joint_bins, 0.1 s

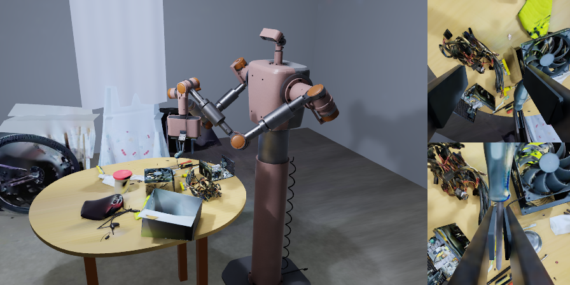R joints 145 -96 -112 -81 33 113 -24, 484 -51 179, 18 35 -92, 89 -46 0, 7. L joints -142 -108 128 -80 -30 127 -116, 508 101 241, -3 -7 -100, 86 -50 0, 57. Camera 950 1673 872, -32 -88 -34, -94 35 0

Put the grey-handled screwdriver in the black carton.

131 126 127 133 129 126 125 0 123 128 139 137 116 116 109 190
